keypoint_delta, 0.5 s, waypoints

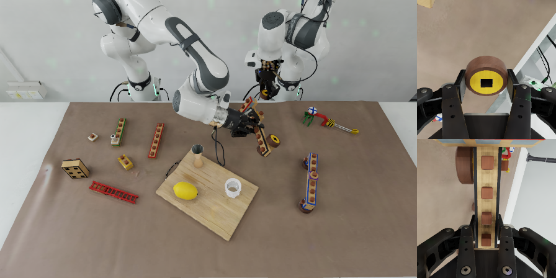R 196 727 580, 86 50 6, 48 -86 18, 32. L 253 730 777, 15 99 7, -45 0 89, 52. Camera 897, 0 81 59, 100 -1 0

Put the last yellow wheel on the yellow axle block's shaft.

R500500500516472506485527494 L535440439449501418392494483
